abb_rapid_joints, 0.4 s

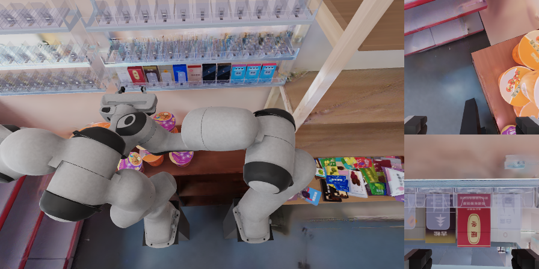R joints 39 -1 30 -116 -98 106 -19, 374 268 538, 100 -5 0, 5 100 -1, 68. L joints 35 -10 34 -127 6 119 41, 174 700 346, 0 0 -100, 94 -35 0, 78. Camera -191 12 1104, 52 -1 -85, -4 -100 -2
T_ROB_R: MoveAbsJ [39.1,-0.9,30.3,-116.1,-97.6,105.9,-19.0], vmax, fine, tool0;
T_ROB_R: g_MoveTo 68.5;
T_ROB_L: MoveAbsJ [35.0,-9.5,33.8,-127.3,6.1,119.3,40.6], vmax, fine, tool0;
T_ROB_L: g_MoveTo 78.0;

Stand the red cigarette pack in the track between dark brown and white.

Stop;
